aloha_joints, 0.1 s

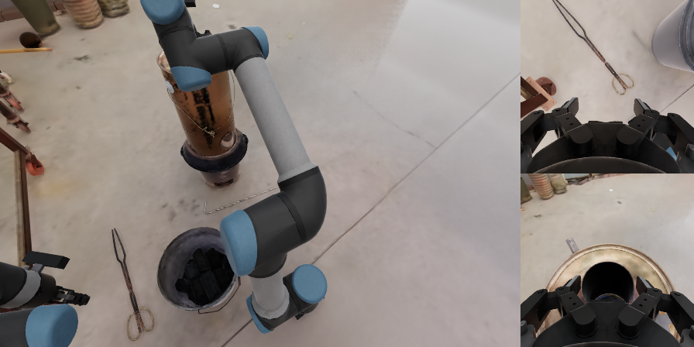R joints -186 -76 49 -109 -104 13, 693 -308 682, 68 -32 -66, -43 -90 0, 85. L joints -205 -117 115 -88 -91 17, 327 299 320, 0 -1 -100, -66 -75 1, 85. Camera -28 -92 1035, 48 -32 -82, -55 -84 0
[-3.577, -2.043, 2.012, -1.544, -1.582, 0.291, 1.00, -3.252, -1.331, 0.847, -1.905, -1.820, 0.230, 1.00]

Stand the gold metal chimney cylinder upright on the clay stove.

[-3.577, -2.043, 2.012, -1.544, -1.582, 0.291, 1.00, -3.236, -1.346, 0.796, -1.833, -1.832, 0.241, 1.00]
